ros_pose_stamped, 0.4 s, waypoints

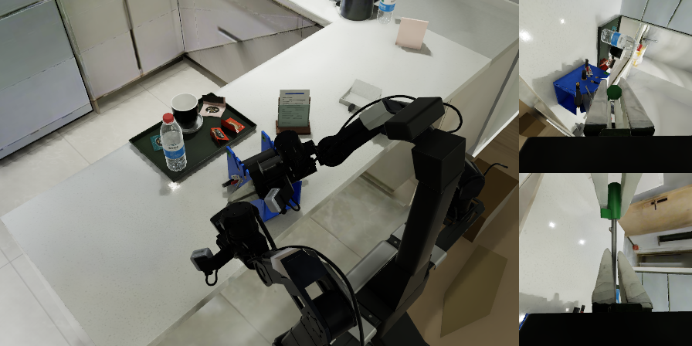R 330 208 232, 42 83 -37, 48 14 87, 6. L 301 269 238, 87 -20 -46, 49 15 86, 15. Camera -235 649 1148, 48 -45 -75, -69 -73 0
right_pose: {position: {x: 0.3296, y: 0.2079, z: 0.2315}, orientation: {x: 0.338, y: 0.754, z: 0.562, w: 0.027}}
right_gripper: {position: 0.0064}
left_pose: {position: {x: 0.3010, y: 0.2693, z: 0.2376}, orientation: {x: 0.594, y: 0.612, z: 0.270, w: 0.447}}
left_gripper: {position: 0.0149}

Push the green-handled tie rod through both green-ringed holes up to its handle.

right_pose: {position: {x: 0.3296, y: 0.2079, z: 0.2313}, orientation: {x: 0.338, y: 0.754, z: 0.562, w: 0.027}}
right_gripper: {position: 0.0238}
left_pose: {position: {x: 0.3016, y: 0.2700, z: 0.2377}, orientation: {x: 0.594, y: 0.612, z: 0.270, w: 0.447}}
left_gripper: {position: 0.0000}
